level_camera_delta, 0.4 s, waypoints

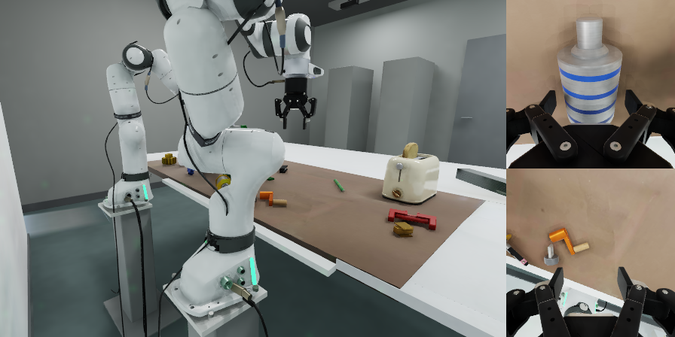R 143 54 905, 0 100 0, 90 -1 -43, 67. L -263 303 1359, -31 93 -19, 53 0 -85, 87. Camera 327, 0 22 98, 100 0 0

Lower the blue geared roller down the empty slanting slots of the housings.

R500500500500500500499 L500498499500501500460
